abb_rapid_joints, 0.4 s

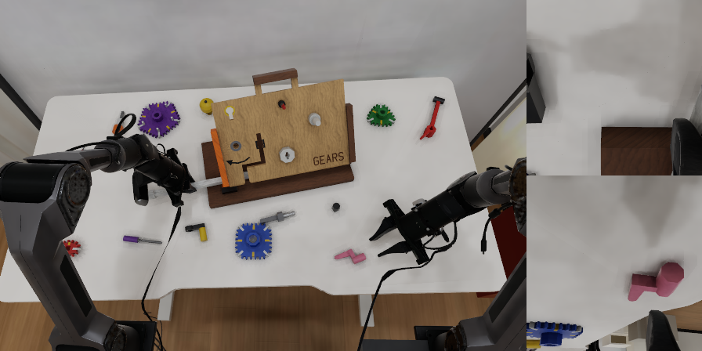R joints -10 121 -43 46 51 17, 210 -220 59, -26 61 -75, -92 -39 0, 30. L joints -3 122 -62 -25 31 -84, 360 232 47, 6 -27 -96, 98 22 0, 14. Camera 14 -10 873, 41 6 -91, 2 -100 -6
T_ROB_R: MoveAbsJ [-9.7,120.6,-42.6,46.0,50.8,16.7], vmax, fine, tool0;
T_ROB_R: g_MoveTo 29.6;
T_ROB_L: MoveAbsJ [-2.9,122.0,-61.9,-25.0,30.6,-84.5], vmax, fine, tool0;
T_ROB_L: g_MoveTo 13.8;

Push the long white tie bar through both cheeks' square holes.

T_ROB_R: g_MoveTo 29.4;
T_ROB_L: MoveAbsJ [-4.9,123.2,-63.5,-24.1,30.6,-85.9], vmax, fine, tool0;
T_ROB_L: g_MoveTo 0.0;
